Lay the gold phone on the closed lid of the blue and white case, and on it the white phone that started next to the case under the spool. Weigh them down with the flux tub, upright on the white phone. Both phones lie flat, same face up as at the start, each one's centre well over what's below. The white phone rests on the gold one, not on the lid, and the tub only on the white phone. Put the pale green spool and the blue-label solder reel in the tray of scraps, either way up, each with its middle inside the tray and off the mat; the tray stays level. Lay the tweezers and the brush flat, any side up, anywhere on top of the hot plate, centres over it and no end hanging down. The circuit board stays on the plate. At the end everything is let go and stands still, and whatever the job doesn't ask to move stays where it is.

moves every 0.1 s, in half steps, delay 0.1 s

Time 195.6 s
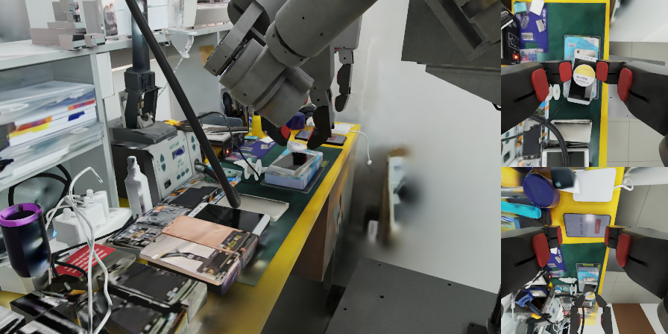C523 R556579565493599486591501459106e604423548 L531584490516593534591499460027e494520398

hold
L498512499
L497522497
L497524495500502498490
L497524497e515532492
L498512499500500500540e519528502
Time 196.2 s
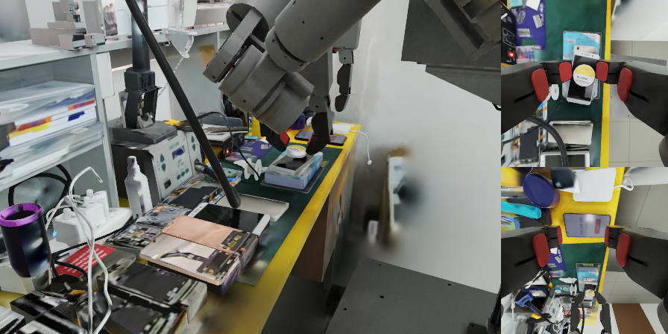C523 R556579565493599486591501459106e604423548 L530588489516593534591499459027e495522396

L498500499500500500540
L500494500500500500540
L500494500500500500540
L500490500500500500540
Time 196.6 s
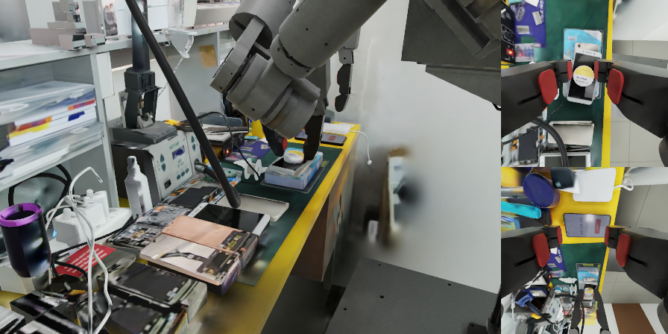C523 R556579565493599486591501459106e604423548 L529589488516593534591499459079e497525397

L500484498500500500514e508502506
L496466491e502492508
L493450487
L489428482
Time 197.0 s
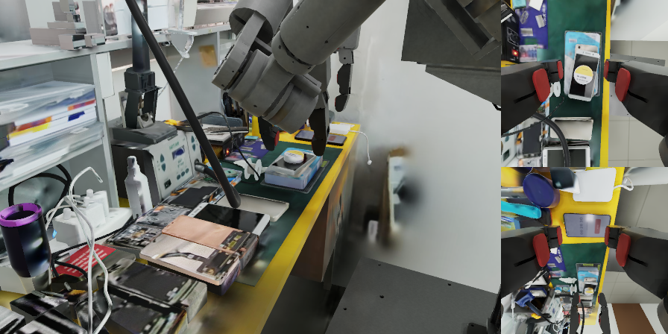C523 R556579565493599486591501459106e604423548 L528583487516593534591499459106e497523398

L488410476
L492446485
L498486499e488484495
Le490494494
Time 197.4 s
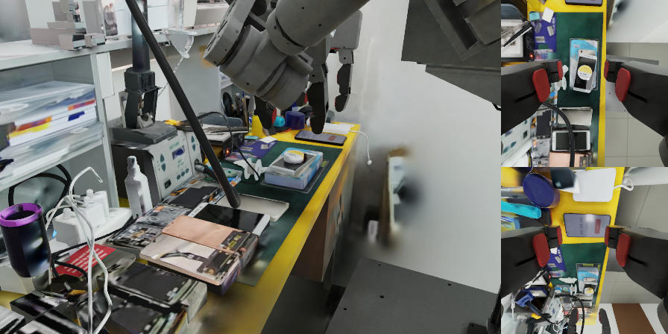C523 R556579565493599486591501459106e604423548 L527570484516592535591499459106e494516400

hold
hold
hold
hold
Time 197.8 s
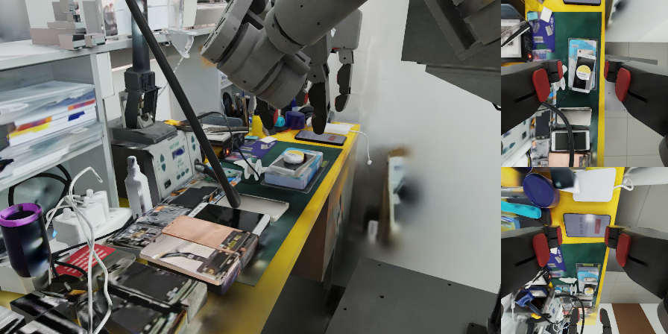C523 R556579565493599486591501459106e604423548 L527570484517592534591499459106e493515400

hold
hold
hold
hold
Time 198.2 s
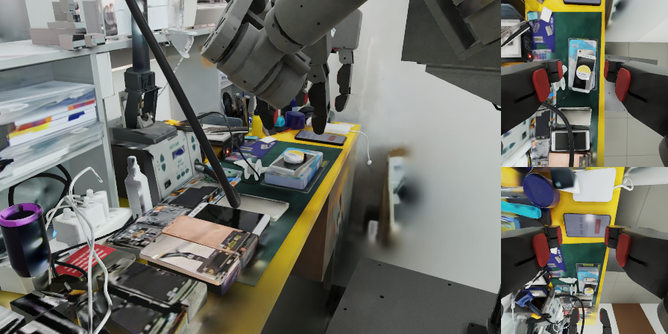C523 R556579565493599486591501459106e604423548 L527570484517592534591499459106e493515400

hold
hold
hold
hold
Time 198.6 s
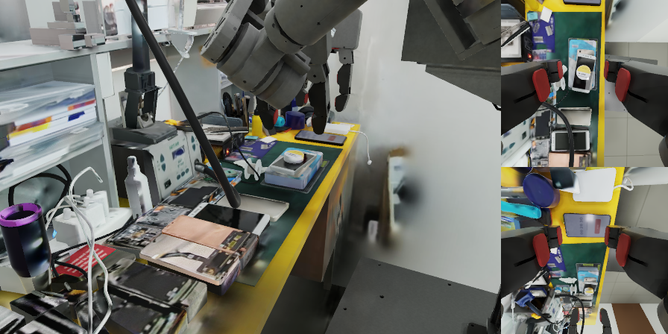C523 R556579565493599486591501459106e604423548 L527570484517592534591499459106e493515400

hold
hold
hold
hold
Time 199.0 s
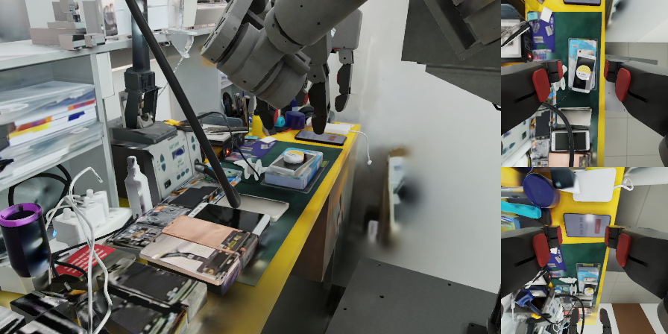C523 R556579565493599486591501459106e604423548 L527570484517592534591499459106e493515400

done
